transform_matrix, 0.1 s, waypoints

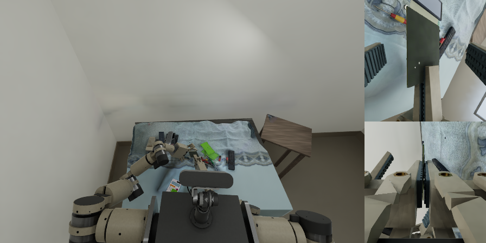R 450 -5 186, 89 23 -38, -40 4 -91, 1. L 474 11 180, 29 -64 -71, 44 -57 69, 75. Camera -123 67 1183, 66 2 -75, 5 -100 2
right matrix: 0.195 -0.402 0.895 0.450 -0.973 0.037 0.229 -0.005 -0.125 -0.915 -0.384 0.186; gripper: 0.001
left matrix: 0.850 0.441 0.289 0.474 0.514 -0.571 -0.640 0.011 -0.117 0.692 -0.712 0.180; gripper: 0.075

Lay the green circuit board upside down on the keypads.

right matrix: 0.043 -0.444 0.895 0.450 -0.902 0.367 0.226 -0.004 -0.429 -0.817 -0.385 0.187; gripper: 0.000
left matrix: 0.866 0.441 0.236 0.476 0.474 -0.573 -0.669 0.011 -0.160 0.691 -0.705 0.180
